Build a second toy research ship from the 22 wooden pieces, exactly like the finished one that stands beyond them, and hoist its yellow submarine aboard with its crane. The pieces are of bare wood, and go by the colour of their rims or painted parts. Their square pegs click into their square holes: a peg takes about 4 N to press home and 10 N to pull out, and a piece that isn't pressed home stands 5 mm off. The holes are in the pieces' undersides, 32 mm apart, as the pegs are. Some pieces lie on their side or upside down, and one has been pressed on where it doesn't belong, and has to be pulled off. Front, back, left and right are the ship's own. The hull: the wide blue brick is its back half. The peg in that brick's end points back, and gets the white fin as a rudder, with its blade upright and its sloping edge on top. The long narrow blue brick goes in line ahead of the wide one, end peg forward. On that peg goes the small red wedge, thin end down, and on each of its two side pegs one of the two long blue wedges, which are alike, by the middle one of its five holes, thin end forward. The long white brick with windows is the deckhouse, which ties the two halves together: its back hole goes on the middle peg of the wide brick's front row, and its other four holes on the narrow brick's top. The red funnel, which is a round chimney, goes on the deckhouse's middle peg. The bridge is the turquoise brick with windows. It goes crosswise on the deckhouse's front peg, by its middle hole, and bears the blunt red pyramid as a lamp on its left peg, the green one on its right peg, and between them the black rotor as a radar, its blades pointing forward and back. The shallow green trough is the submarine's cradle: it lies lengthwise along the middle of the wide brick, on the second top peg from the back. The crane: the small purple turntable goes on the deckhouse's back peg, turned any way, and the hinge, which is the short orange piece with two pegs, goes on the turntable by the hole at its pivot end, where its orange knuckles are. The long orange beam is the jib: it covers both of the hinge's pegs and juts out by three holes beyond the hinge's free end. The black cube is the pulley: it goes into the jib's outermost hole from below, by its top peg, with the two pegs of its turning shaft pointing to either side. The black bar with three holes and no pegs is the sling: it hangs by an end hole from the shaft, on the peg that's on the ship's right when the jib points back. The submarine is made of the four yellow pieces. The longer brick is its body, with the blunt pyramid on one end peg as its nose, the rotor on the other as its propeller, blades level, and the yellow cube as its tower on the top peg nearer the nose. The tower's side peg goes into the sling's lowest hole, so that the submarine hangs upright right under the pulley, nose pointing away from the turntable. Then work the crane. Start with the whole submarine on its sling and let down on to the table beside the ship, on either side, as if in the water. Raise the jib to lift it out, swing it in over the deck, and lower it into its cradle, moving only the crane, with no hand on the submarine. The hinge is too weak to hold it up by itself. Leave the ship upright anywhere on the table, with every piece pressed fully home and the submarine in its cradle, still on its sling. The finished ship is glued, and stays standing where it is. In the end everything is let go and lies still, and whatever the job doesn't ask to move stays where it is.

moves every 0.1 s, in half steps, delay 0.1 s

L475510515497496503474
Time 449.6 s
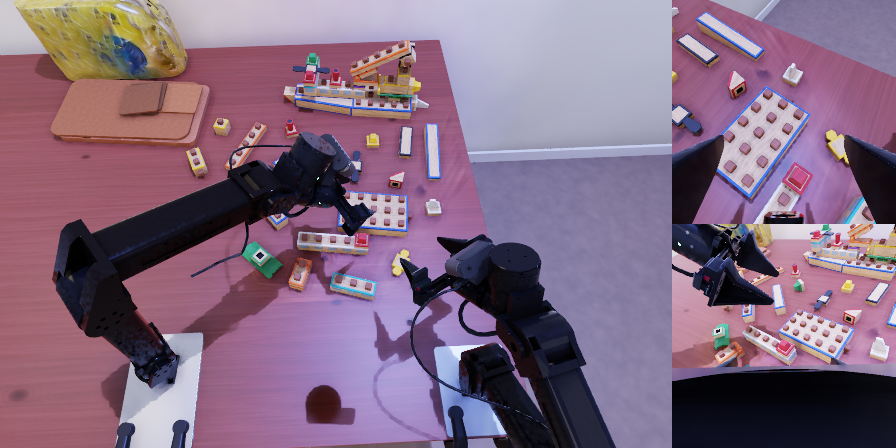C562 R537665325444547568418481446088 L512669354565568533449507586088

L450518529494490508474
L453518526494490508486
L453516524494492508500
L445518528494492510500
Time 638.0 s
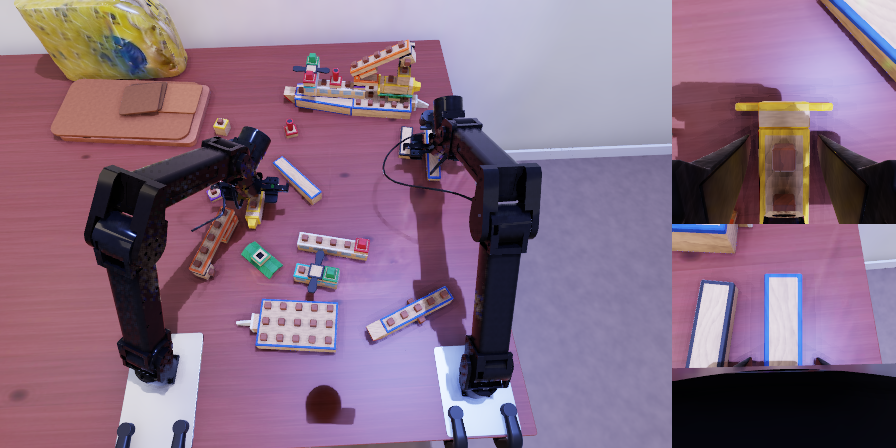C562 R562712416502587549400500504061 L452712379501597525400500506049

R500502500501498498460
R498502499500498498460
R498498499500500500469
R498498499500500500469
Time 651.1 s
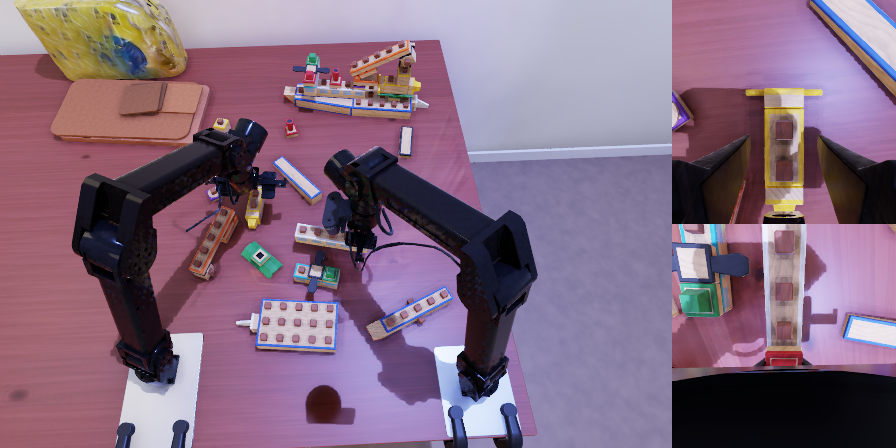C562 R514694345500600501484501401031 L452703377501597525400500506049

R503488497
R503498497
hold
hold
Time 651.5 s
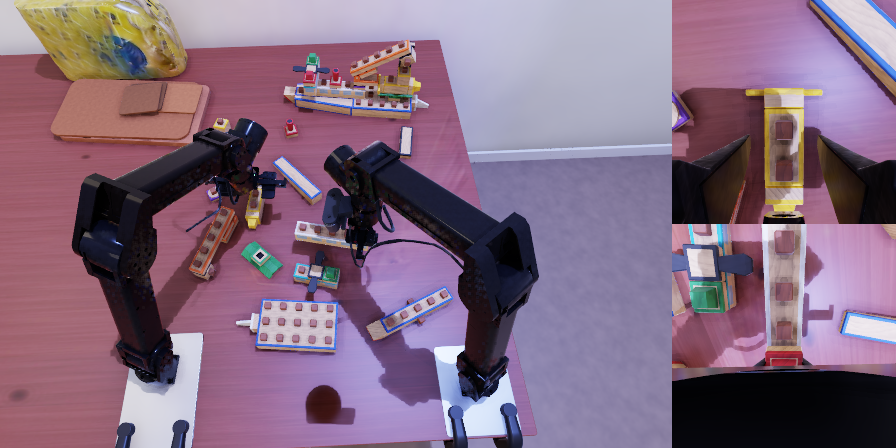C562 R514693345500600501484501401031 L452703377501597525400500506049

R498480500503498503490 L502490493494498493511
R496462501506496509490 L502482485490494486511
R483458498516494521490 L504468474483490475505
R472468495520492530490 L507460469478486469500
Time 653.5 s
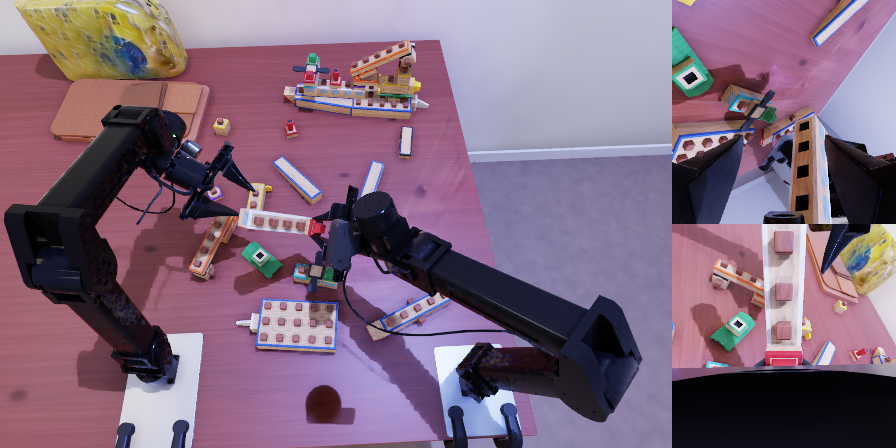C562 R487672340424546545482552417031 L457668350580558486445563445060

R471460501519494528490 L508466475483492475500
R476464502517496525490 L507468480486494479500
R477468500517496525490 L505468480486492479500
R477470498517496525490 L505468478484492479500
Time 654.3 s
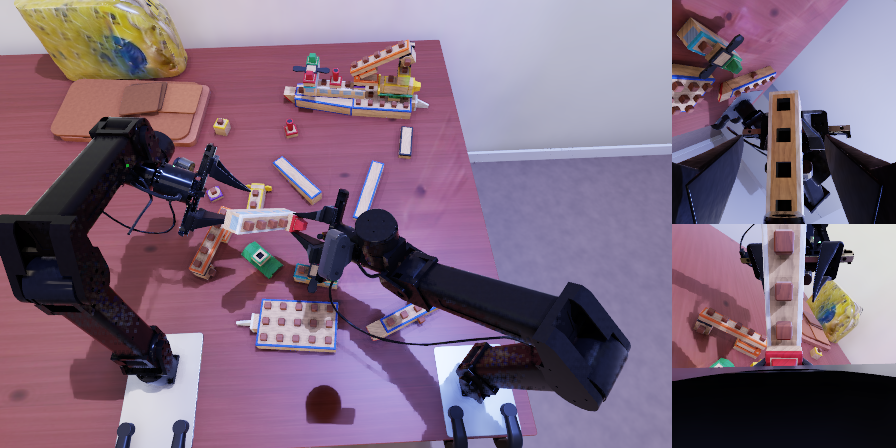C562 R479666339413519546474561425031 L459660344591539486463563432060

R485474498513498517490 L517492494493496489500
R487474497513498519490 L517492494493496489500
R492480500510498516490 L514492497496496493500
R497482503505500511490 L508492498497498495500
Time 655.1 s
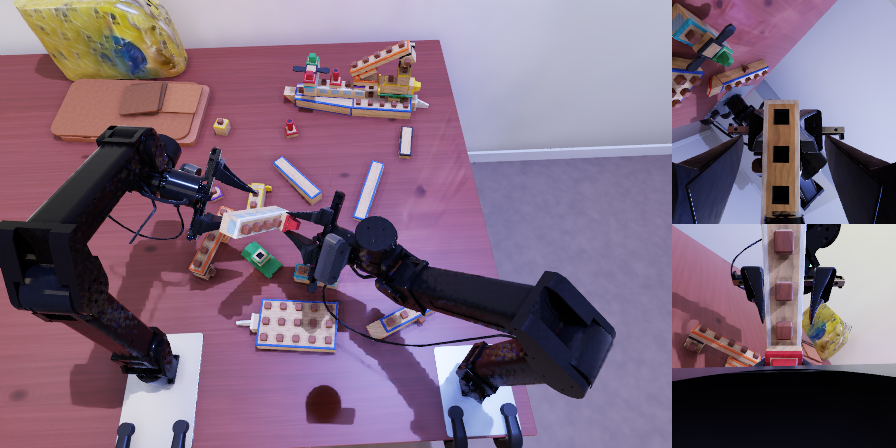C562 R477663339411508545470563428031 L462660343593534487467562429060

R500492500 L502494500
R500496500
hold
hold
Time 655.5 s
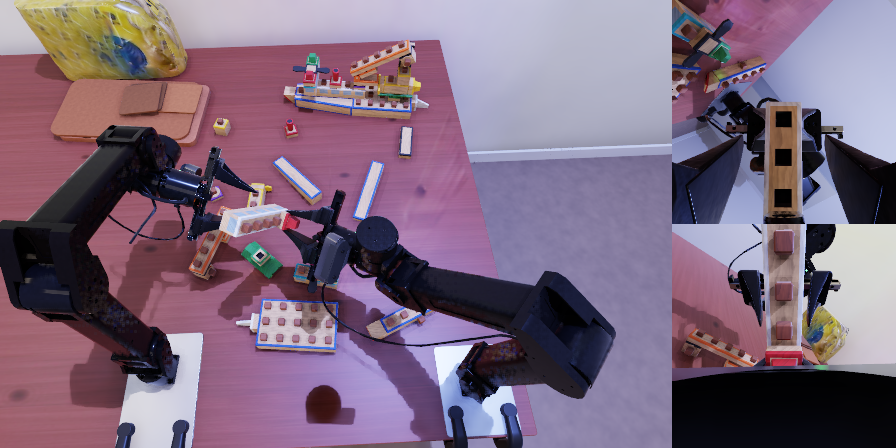C562 R477662339411507545469563429031 L462659343593533487468562428060

hold
L518506498
L530510497498498500500
L528508497
L523506500
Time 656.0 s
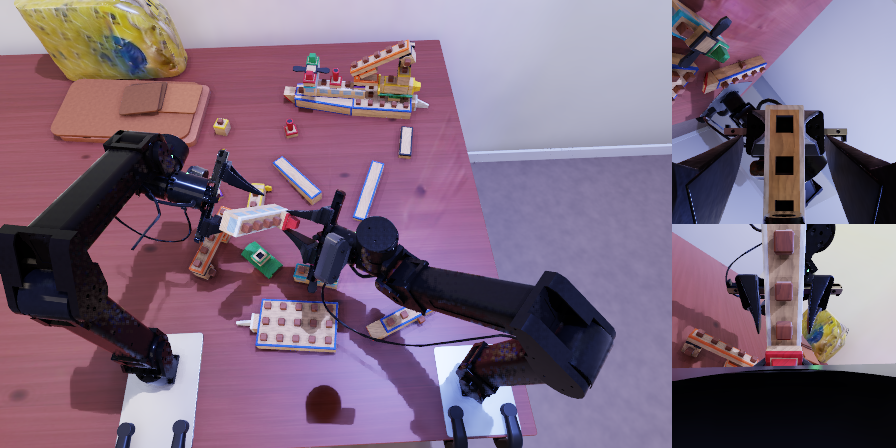C562 R477662339411507545469563429031 L466661342593533487468562429060

L520508499
L518508499
L516506500
L513504501
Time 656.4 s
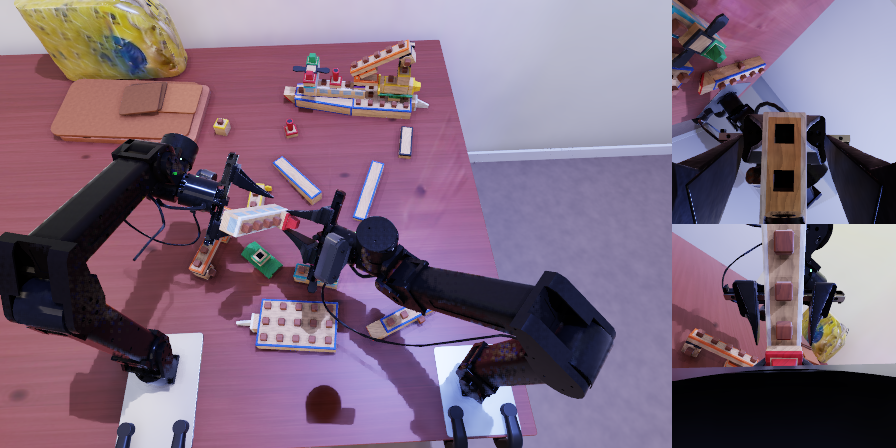C562 R477662339411507545469563429031 L470662341593533487468561428060

L513504501
L512506499
L512506499
L506504500
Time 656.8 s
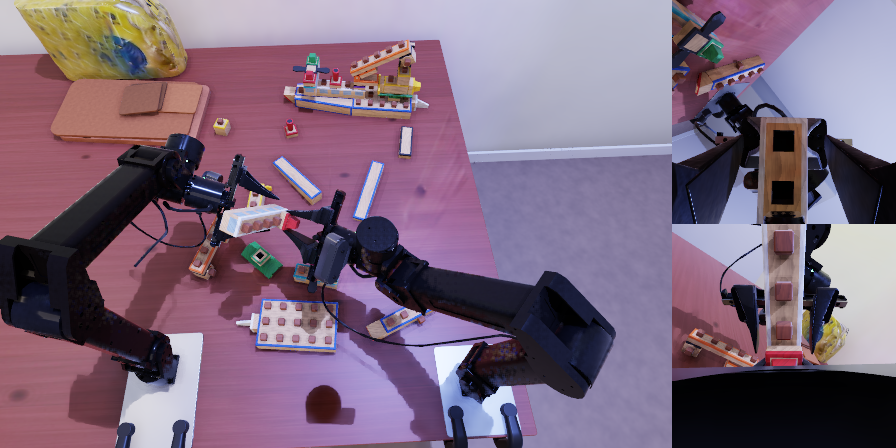C562 R477662339411507545469563429031 L472663341593533487468561427060

hold
L500502500500500502460
L500502500500500502460
L500502500502500501460
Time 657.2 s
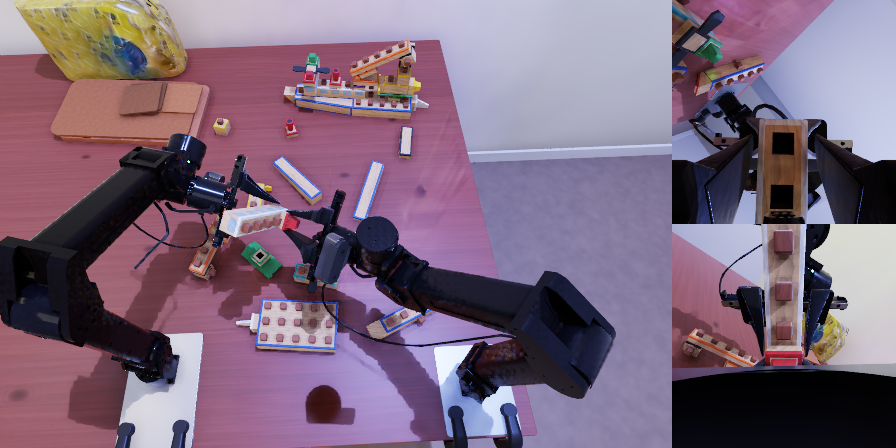C562 R477662339411507545468563429031 L473663341593533487468561427031

L499502502502500501470
L499502502502500501470
L498502500500500500470
hold
hold
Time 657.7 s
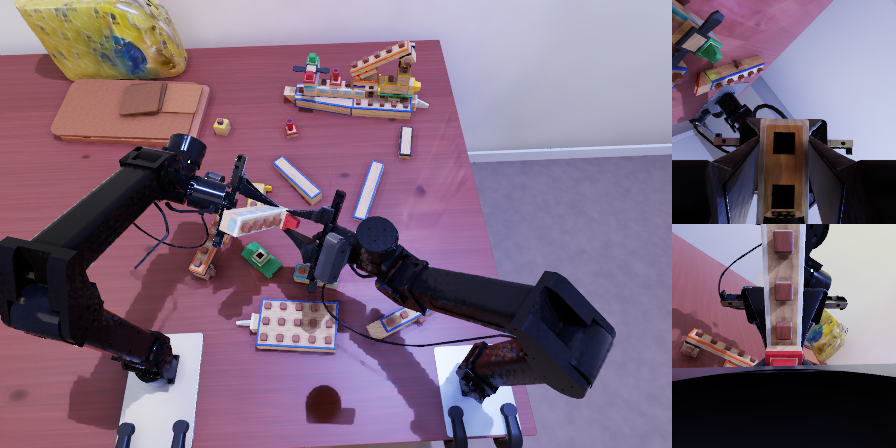C562 R477662339411507545468563429031 L473663341593533487468561427031

hold
hold
R502500500 L495504505500498502490
R506498500 L492504508503498503490
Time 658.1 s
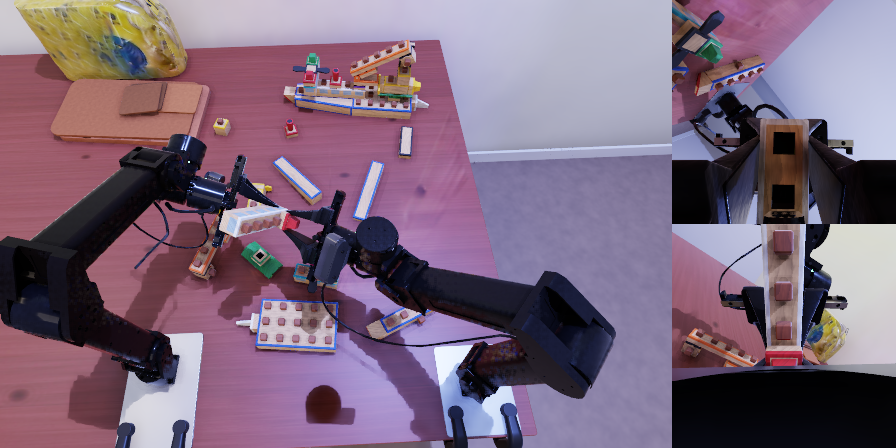C562 R477662339411507545468563429031 L473663341593533487468561428031

R506498500 L489506513503496505490
R508500500 L485510516504494507490
R508502500 L484514518504492509490
R511502501 L481516523504492509490
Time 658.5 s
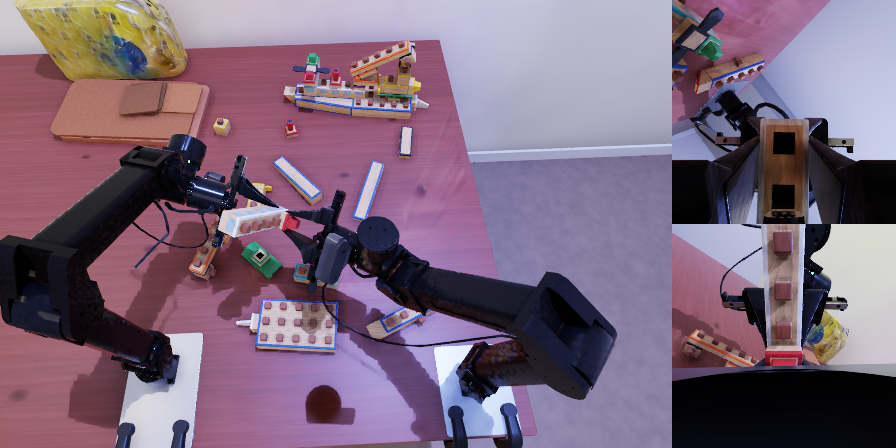C562 R477662338411506544469563429031 L473662340594532486468561428031

R511502501 L480518526505492511490
R508500500 L481516523505492511490
L497498505
R504506499 L499494504
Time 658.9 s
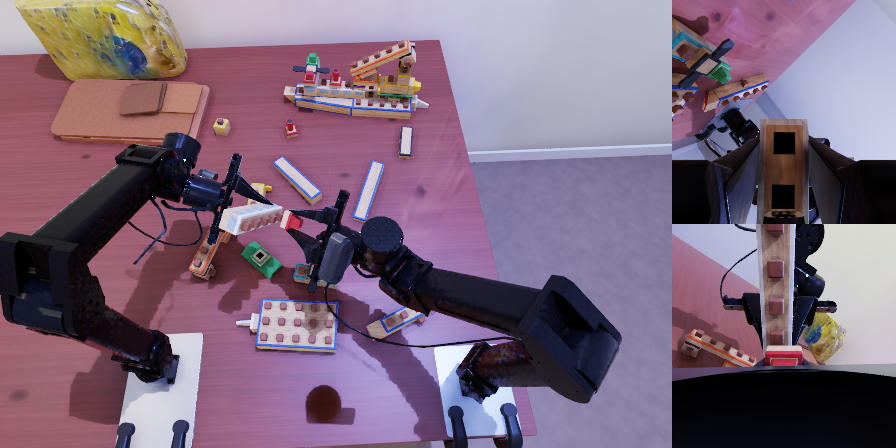C562 R478661338411506545468563429031 L469666344592539491467561428031

R502506500 L500494502
R502506500 L502494500
R502506500 L504492499
R502506501 L504492499
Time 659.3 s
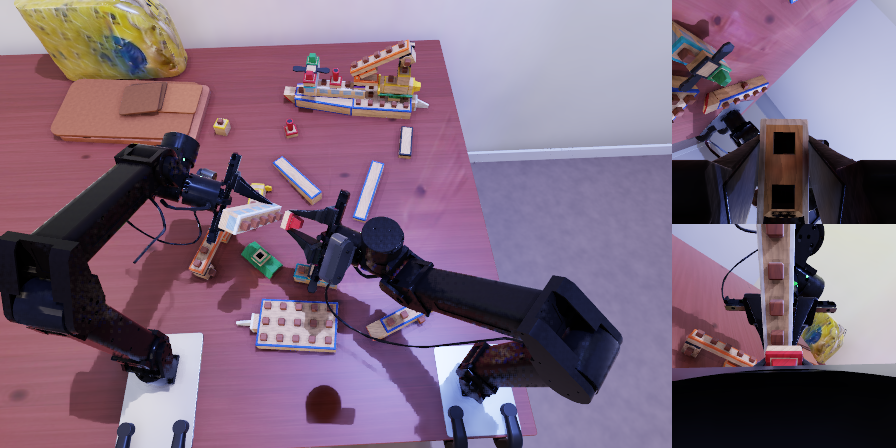C562 R478662338411506545468563429031 L469666345592539491467561428031

R500506502 L504492499
R500506500 L504492499
R500504500 L504492499
L502494500
L502496500
hold
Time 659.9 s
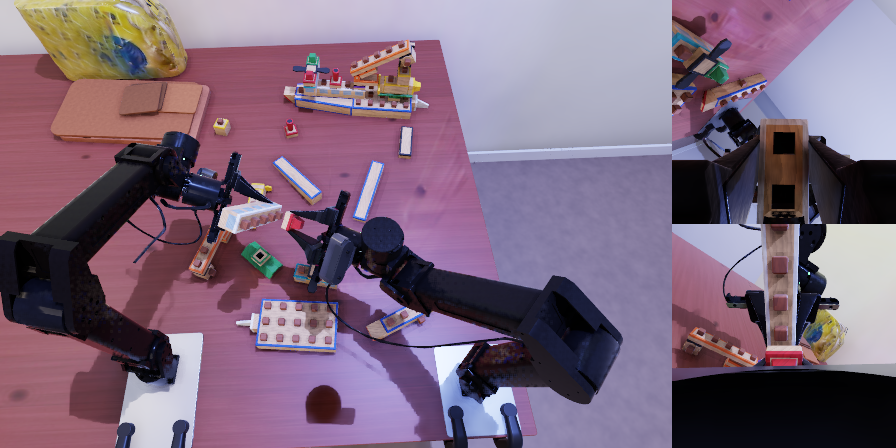C562 R479662338411506545468563429031 L469666344592538491468561428031

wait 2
R500508500494502493490 L473508499502494500490
R501514498488504485490 L446516499500490500490
R501520498482506480490 L431528487499484502490
R503524497482506478490 L433534474499484502490
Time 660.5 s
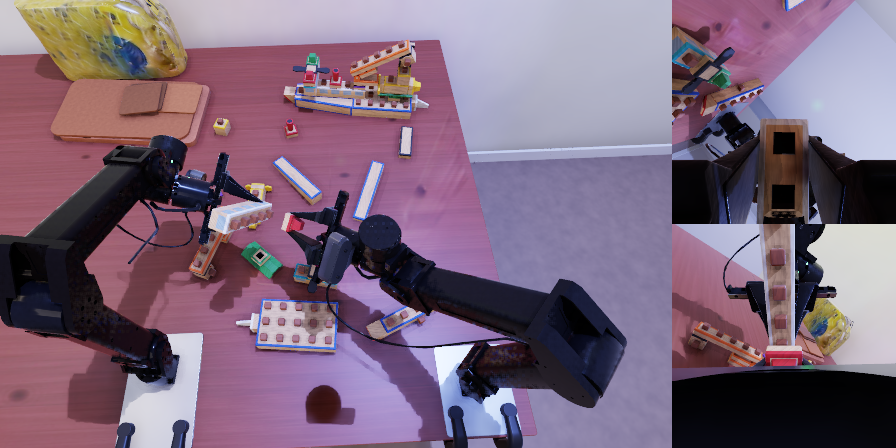C562 R478664338412516546472561426031 L461668345593538498473562426031

R503528497482508478490 L436534469500484502490
R503518497488506486490 L460524481500492502490
R503516497486506487490 L460524479500492502490
R501516498483506484490 L446530474500486502490
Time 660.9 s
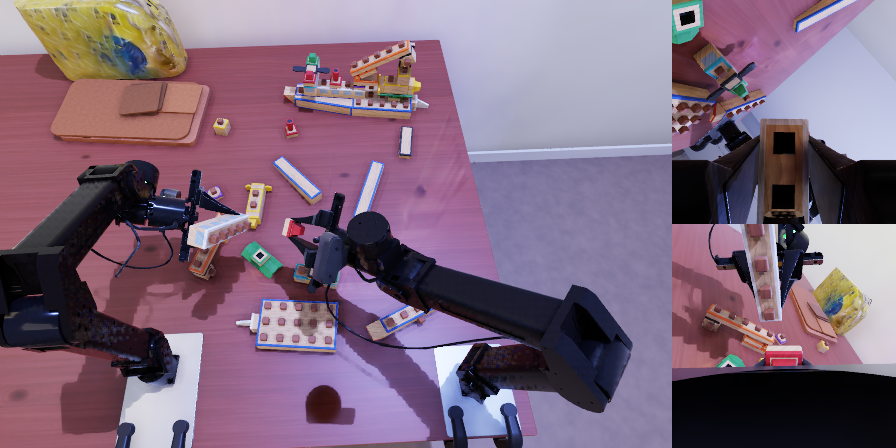C562 R479668337417530546477557421031 L452672341593537506480562425031

R503518495482506480490 L436536467499482502490
R503516497486504487490 L461524475499492502490
R503524497483506482490 L488512485
R503528495477508473490 L500506492
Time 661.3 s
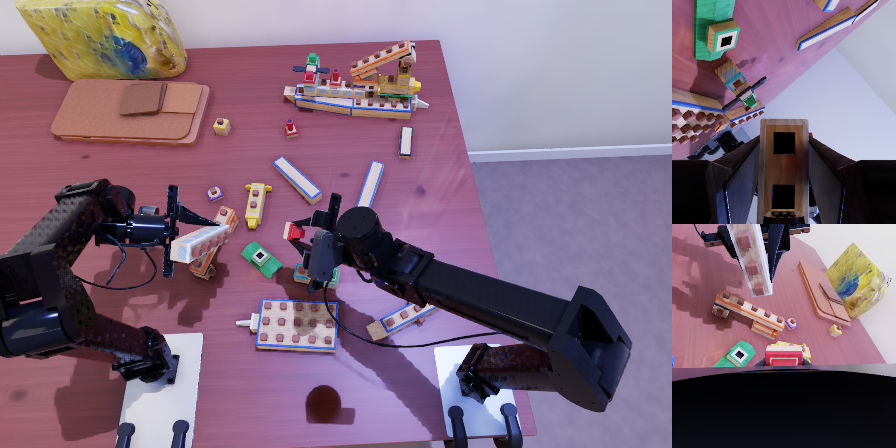C562 R479671337422544545480552417031 L444675338592537514486562423031

R504534491473510468490 L499506494
R508540490471512466490 L500506494
R510542489471512466490 L500504494
R510538489471512466490 L499504494
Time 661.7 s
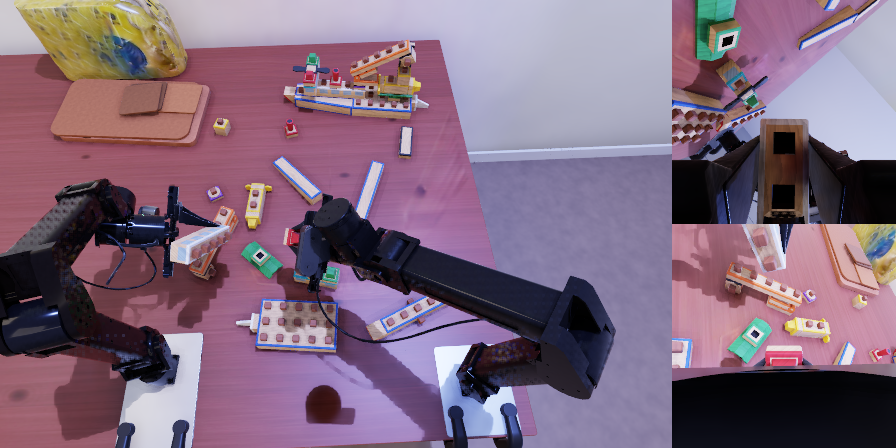C562 R479677335437566540485541410031 L444676337592537513486562423031

R510538489471512466490 L499504496
R510538489471512466490
R509538487472510464490
R511536487472510464490
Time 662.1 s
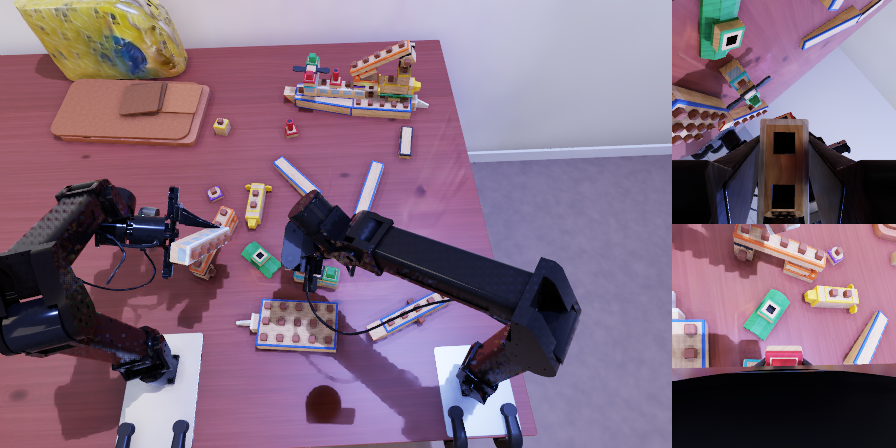C562 R480684334456584530487527405031 L444676337592538513485562423031

R511536487470512464490
R511536487471512466490
R513538484473512466490
R513536484470510464490
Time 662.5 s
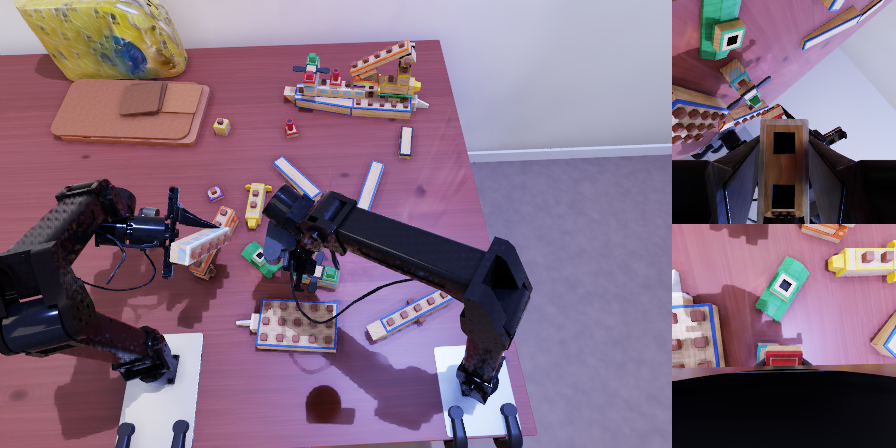C562 R481690333477596517485514402031 L444676337592538513485561422031

R513534486470510464490
R513530484473510468490
R513520486482508478490
R510516489489504488490
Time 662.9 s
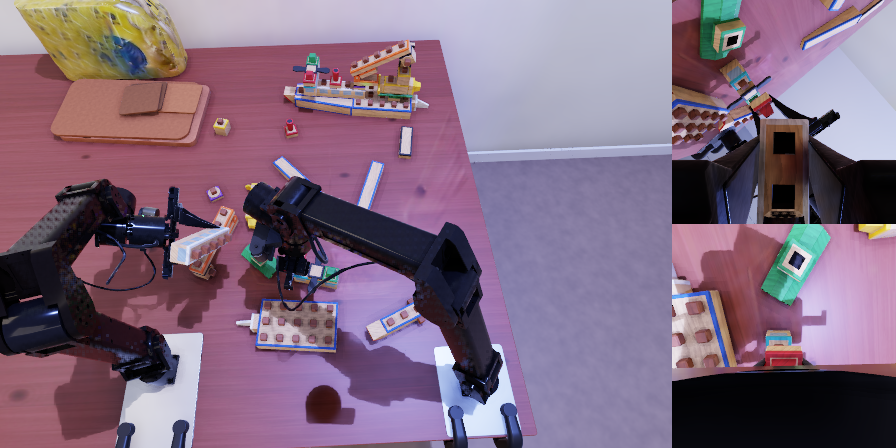C562 R482696331497600503482503402031 L444676337592538513485561422031

R504516493493502496490
R503518495495502497490
R503518497
R501520498
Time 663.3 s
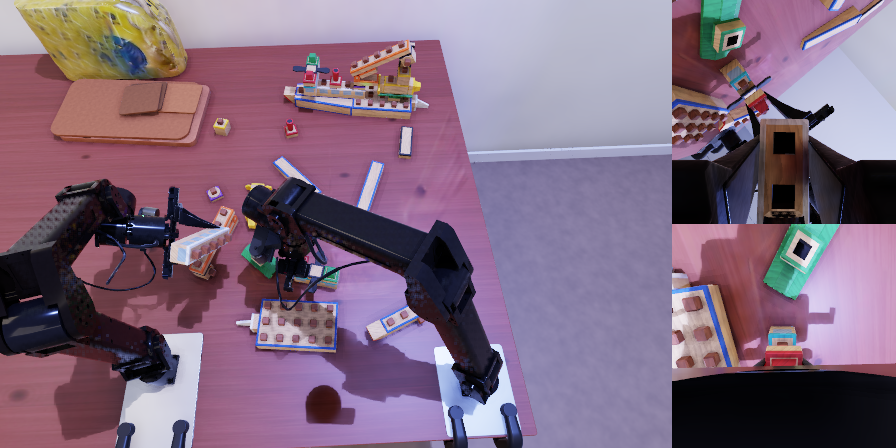C562 R482698331498600501482501402031 L444676337592538513485561422031

R501518498495502497490
R501512498
R501506498
hold
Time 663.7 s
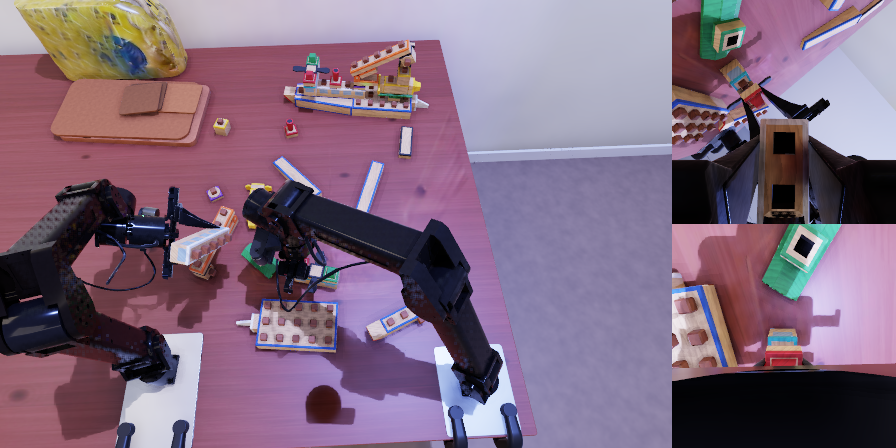C562 R482700331499600501481501402031 L444676337592538513485561422031

R501502498
R503502497
R503502497
R503502497
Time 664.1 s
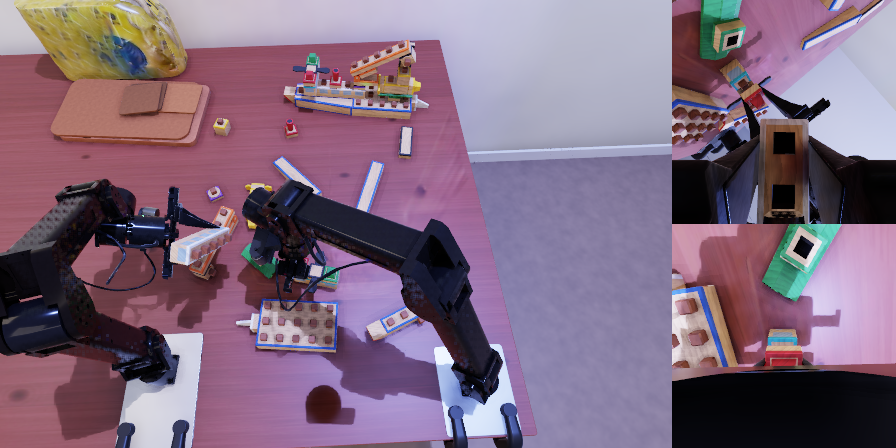C562 R482700331499600500481500402031 L444676337592538513485561422031

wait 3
R500502500
R500504500
R500508500
R500510500
R499510502
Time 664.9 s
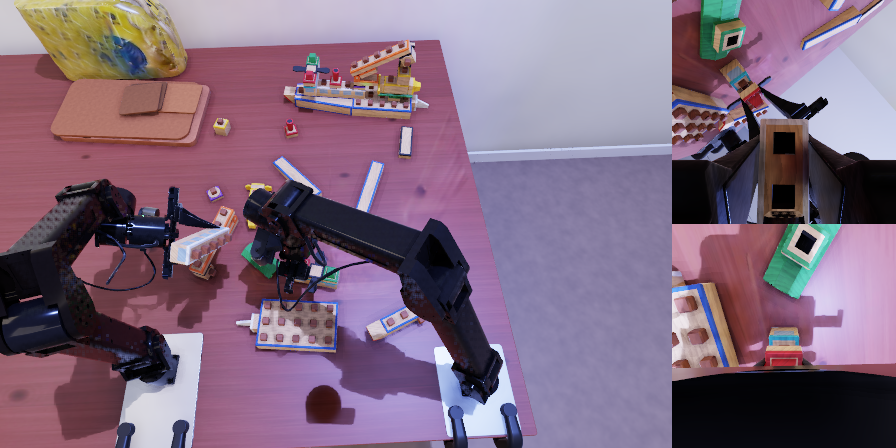C562 R482701330500600499481499402031 L444676337592538513485561422031

R499508502
R500510500
R500510500
R500512500
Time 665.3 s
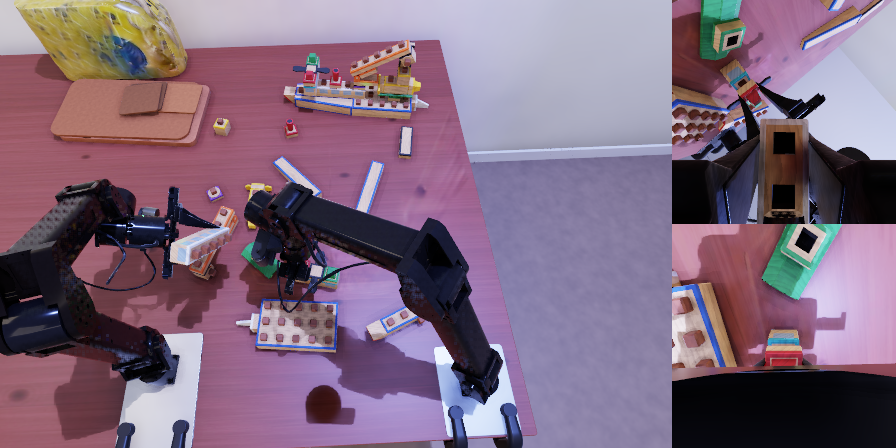C562 R482703330500600499481499402031 L444676337592538513485561423031

R500516498
R501522498499500496490
R503526497
R507530496499498494490
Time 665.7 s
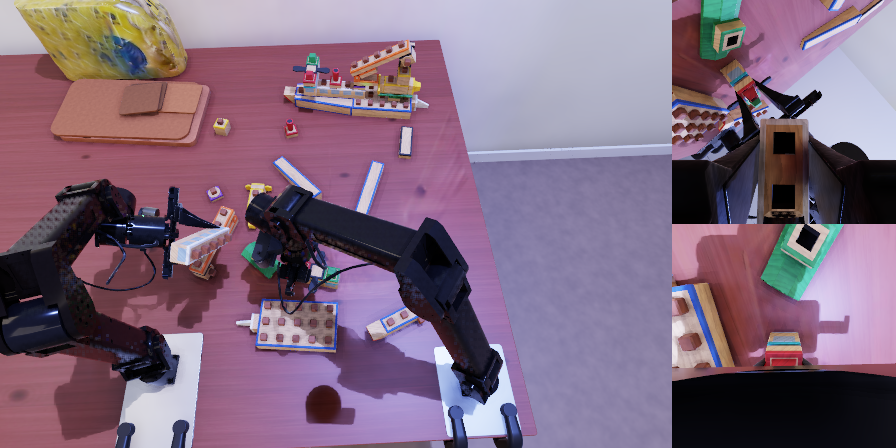C562 R483705330500600499480499402031 L444676337592538513485561423031

R507530494499498494490
R507528494496498493490
R507528496496500493490
R503518497499500496490
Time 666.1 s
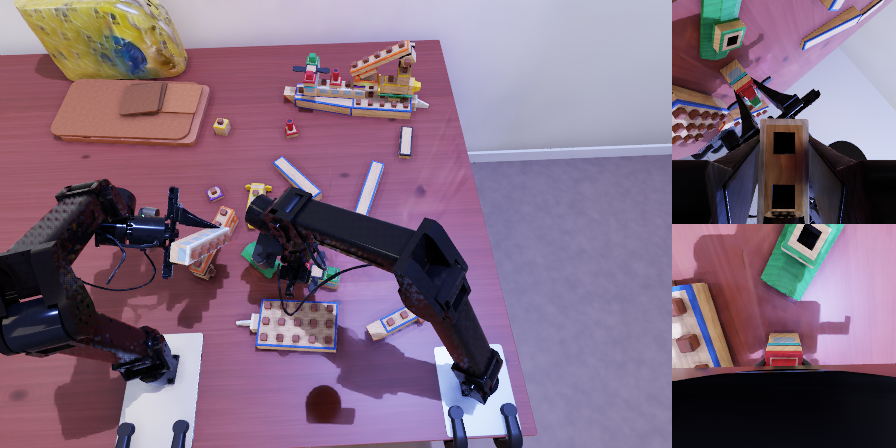C562 R483705330500600499480499402031 L444676337592538513485561423031

R500506500500500500490
R498502500
R498498500500498502490
hold
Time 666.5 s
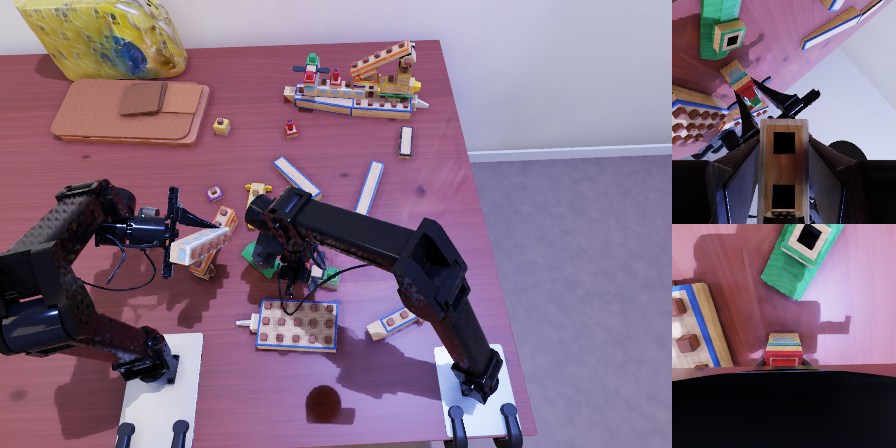C562 R483705330500600499480499402031 L444676337592538513485561423031

hold
hold
hold
R498498500500500500519
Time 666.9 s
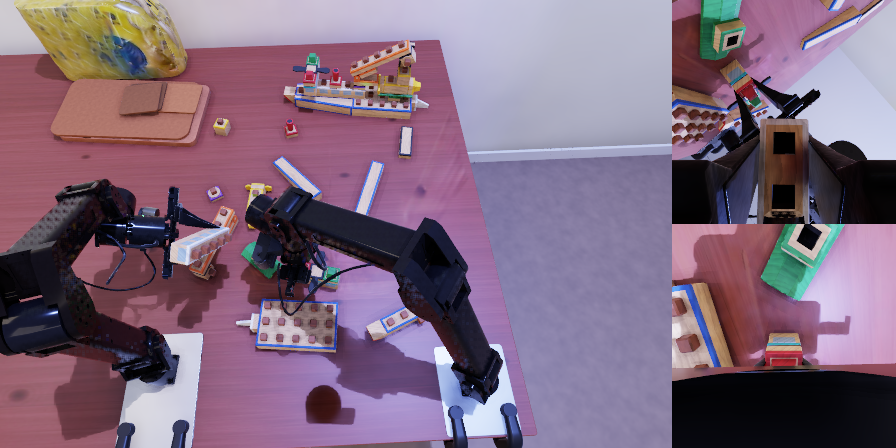C562 R483705330500600499480499402031 L444676337592538513485561423031

R498498500500500500519
R498498500500500500515
hold
hold
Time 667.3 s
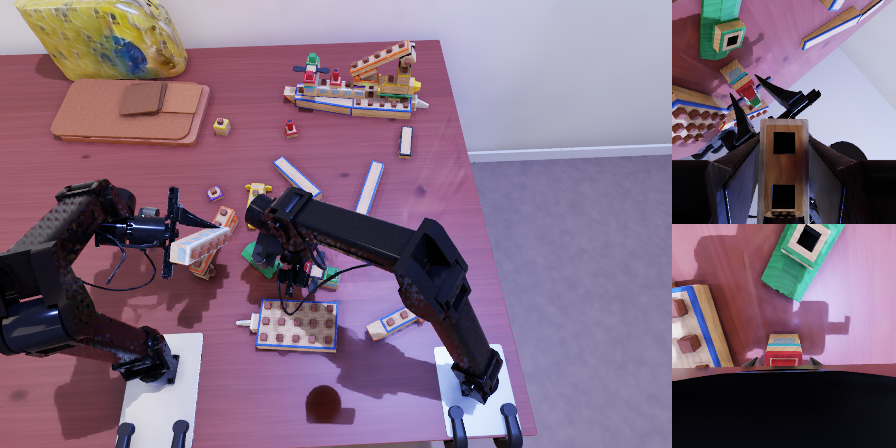C562 R482705330500600499480499402048 L444676337592538513485561423031

hold
hold
R504474501500502502500
R506444500
R513432495506508517500
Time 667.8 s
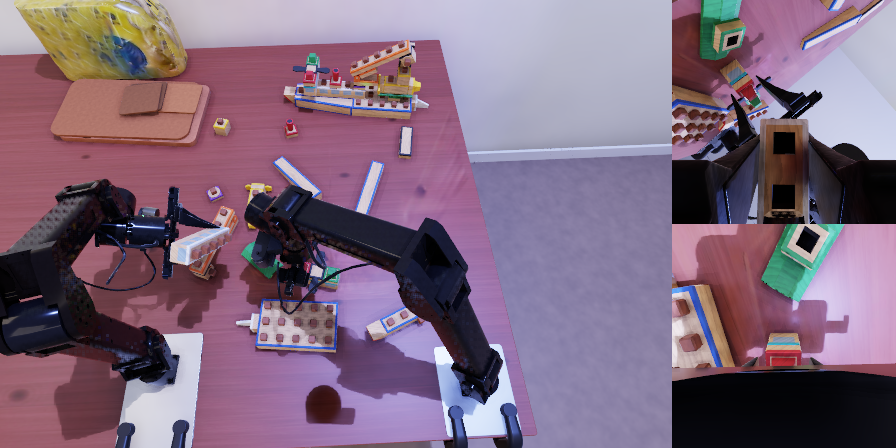C562 R482701331499600500480499402048 L444676337592538513485561423031

R519436487512514530500
R523444484514518538500 L519500493492506502490
R521448484517518541500 L538502488483510504490
R521450484517518541500 L558502483475516508490
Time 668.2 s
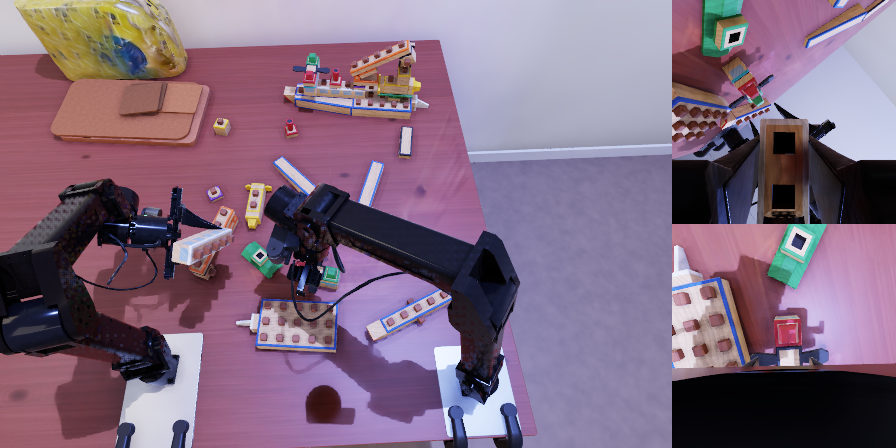C562 R489690327480598508472502404048 L447677335592539507481557420031

R519450485517518541500 L568500483471516509490
R509464494509514529500 L547500488479510507490
R511462493509514529500 L547500488477510508490
R519460487512514532500 L560500485471514509490
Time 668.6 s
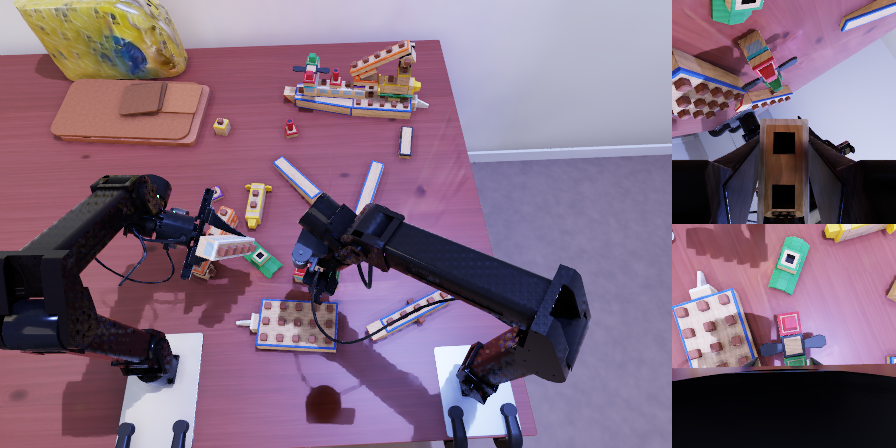C562 R493683323463591517463503407048 L458677332589544491470544415031

R514462490511512526500 L549500490479512507490
R510460491511512528500 L547500488477510508490
R517458485513514534500 L558502485473514509490
R514460490511512528500 L548500488479512507490
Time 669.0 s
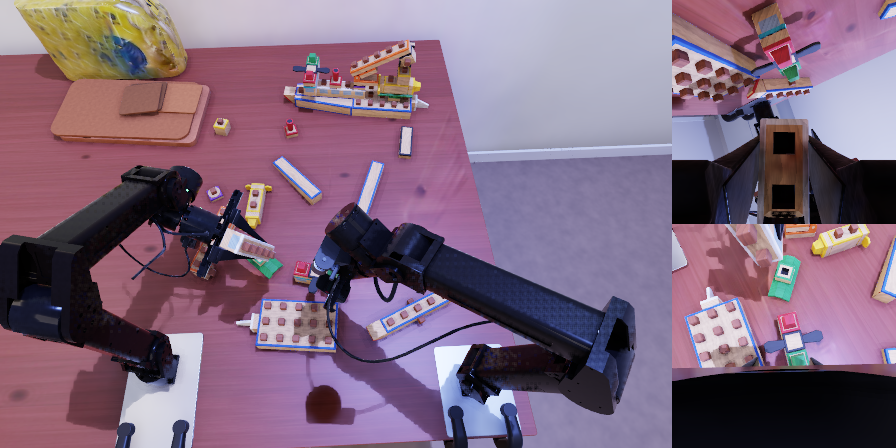C562 R497677320449582527456502410048 L469678328585546474458528414031

R513458493511514528500 L548500488477512508490
R522454488512516532500 L560498483471514509490
R516458492511514526500 L548498486477512508490
R515458494513514528500 L548498486477512506490
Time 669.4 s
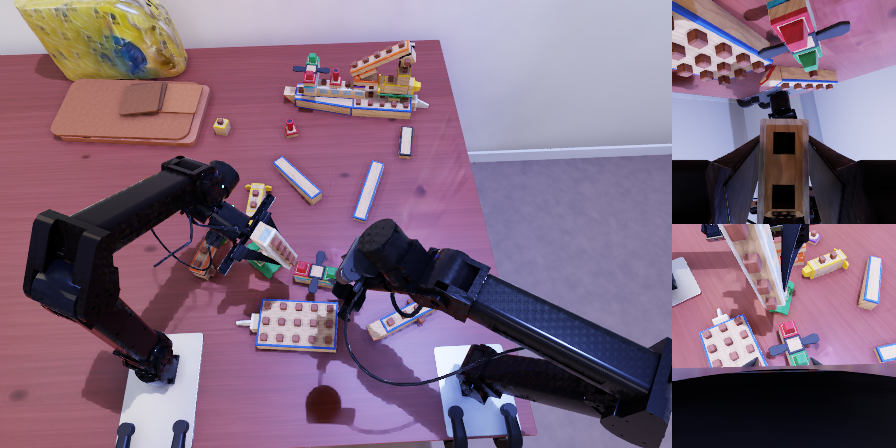C562 R501669317438570535450499413048 L478679326579546460449514415031

R524456490515516533500 L561498480471514507490
R519458493511514528500 L549496481477512506490
R517454494511514528500 L549494483475512506490
R524452488513516534500 L560494483469514510490
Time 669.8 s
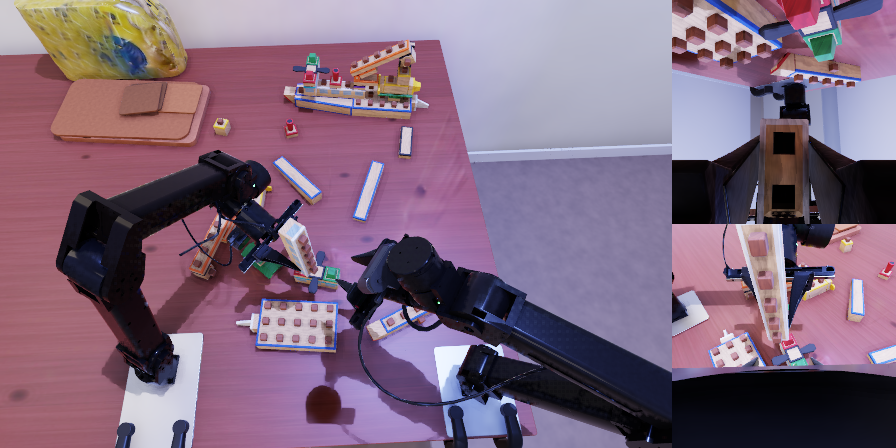C562 R505664314431558543445496417048 L488679323573543447441500419031

R519456493511514528500 L549496481475512506490
R519458495511516528500 L520494489486504503490
R526456489512516530500 L503494497494498501490
R502470508508512525511 L502494500
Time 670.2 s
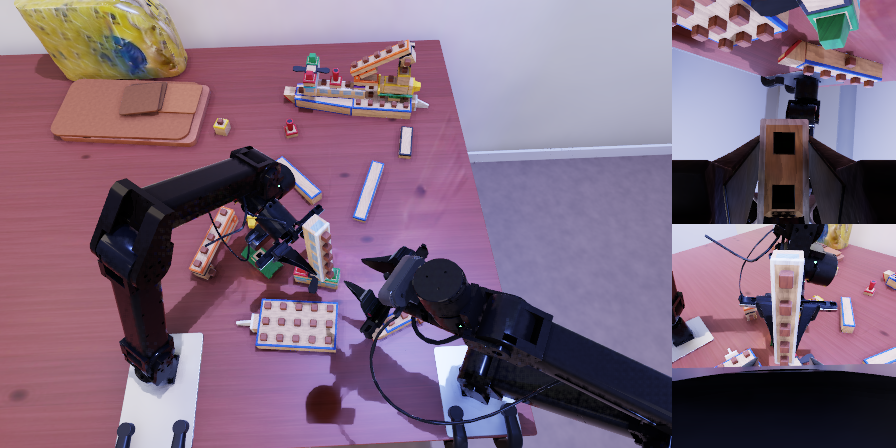C562 R509657311426542552440492420048 L494679321568540439437491423031

R478492526505508513511 L502496500
R471504530504506507506 L501494498
R482492519504504507500 L501494498
R485490514504502507500 L501496498
